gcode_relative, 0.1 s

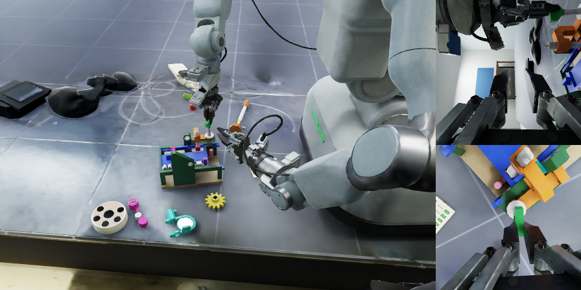R 381 -107 142, 0 0 -100, 86 -51 0, 9. L 349 58 227, 62 -79 -1, 0 0 -100, 20. Camera 368 863 873, -1 -76 -65, -100 2 0

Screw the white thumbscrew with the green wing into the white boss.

T1 G91 G1 X0.0 Y0.0 Z0.0 A0.1 B0.1 C-3.9 S0.4
T2 G91 G1 X0.0 Y0.0 Z0.0 A0.0 B0.0 C0.0 S19.7
